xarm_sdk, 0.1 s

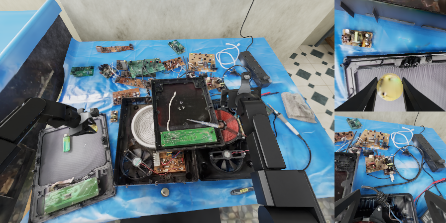R 609 -271 165, 85 -10 -52, -3 -99 14, 99. L 481 346 69, 9 -34 -94, -97 -25 -1, 38. Base. Camera 218 26 673, 50 -1 -87, 0 -100 0
right.set_servo_cartesian([608.7, -271.1, 164.9, 164.7, -57.2, 11.4])
right.set_gripper_position(845)
left.set_servo_cartesian([480.7, 346.1, 69.3, -179.7, -20.5, -75.5])
left.set_gripper_position(320)
base.move(0.0, 0.0, 0.0)

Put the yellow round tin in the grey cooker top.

right.set_servo_cartesian([608.7, -271.1, 164.7, 164.6, -57.2, 11.5])
left.set_servo_cartesian([480.1, 368.3, 57.6, -178.5, -20.6, -73.7])
left.set_gripper_position(184)
base.move(0.0, 0.0, 0.2)
